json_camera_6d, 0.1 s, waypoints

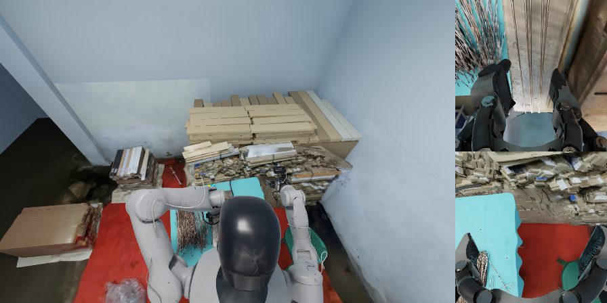R 307 183 1116, -10 -22 97, 100 -5 9, 121. L -64 390 1006, 0 68 74, 98 -14 13, 41. Camera 1128, 2 -67 -74
{"right": {"position": [0.307, 0.183, 1.116], "rotation": [-0.028, -0.975, -0.223, 0.995, -0.049, 0.087], "gripper": 0.121}, "left": {"position": [-0.064, 0.390, 1.006], "rotation": [-0.189, -0.725, 0.662, 0.982, -0.136, 0.131], "gripper": 0.041}}

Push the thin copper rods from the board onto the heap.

{"right": {"position": [0.307, 0.183, 1.116], "rotation": [-0.028, -0.975, -0.223, 0.995, -0.049, 0.087], "gripper": 0.121}, "left": {"position": [-0.064, 0.391, 1.007], "rotation": [-0.191, -0.728, 0.658, 0.981, -0.133, 0.138], "gripper": 0.042}}
